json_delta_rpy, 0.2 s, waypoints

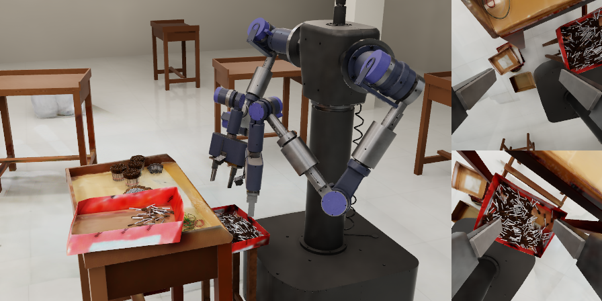R 370 -54 16, 26 7 -96, 51 -85 8, 73. L 390 276 69, 5 -2 -100, -34 -94 0, 89. Camera 978 1679 808, -32 -88 -34, -94 34 0

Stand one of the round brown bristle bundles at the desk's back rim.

{"right": {"position": {"x": 11.2, "y": -10.9, "z": 59.5}, "rotation": {"roll": 2.3, "pitch": -5.4, "yaw": -7.7}}, "left": {"position": {"x": -2.2, "y": -3.2, "z": -1.8}, "rotation": {"roll": 0.1, "pitch": 0.2, "yaw": 0.3}, "grip": 1.00}}
